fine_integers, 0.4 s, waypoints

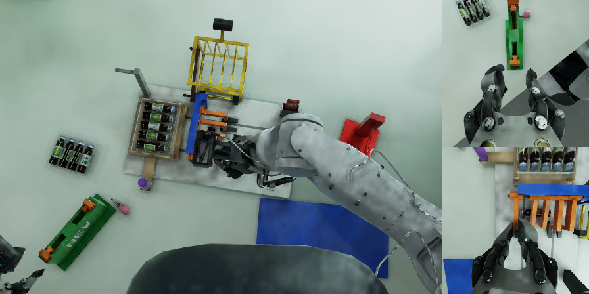R 393 10 60, 8 59 -80, 99 -13 0, 7. L 167 372 134, 48 -39 -79, -62 -78 1, 38. Camera 183 5 1028, 24 0 -97, 0 -100 0
39262,950,5974,-19834,-17425,-6607,740,16708,37193,13439,26246,-9150,8964,3789

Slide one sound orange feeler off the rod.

37039,1230,6106,-19823,-17423,-6617,0,17309,36894,12265,26291,-9174,8967,3820
